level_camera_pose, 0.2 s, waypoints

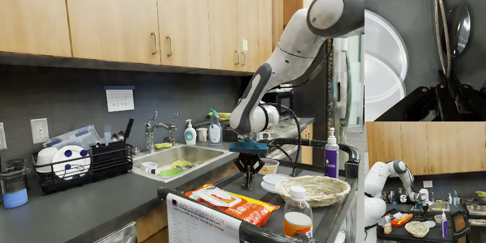R 261 364 893, 0 100 1, -91 -1 42, 9. Camera 377, -1 12 99, 100 6 0
R565591473500600501409499542009

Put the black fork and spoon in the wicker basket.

R566582473500600500409501542000
